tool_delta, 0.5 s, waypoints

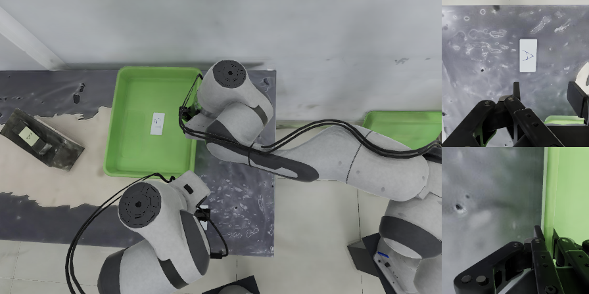R -184 921 326, -39 92 2, -92 -39 6, 10. L -178 813 42, 0 100 0, -100 0 5, 55. Camera 999, -11 96 26, 99 12 0

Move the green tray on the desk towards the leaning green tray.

R497420461501499499490 L473483501500500500499
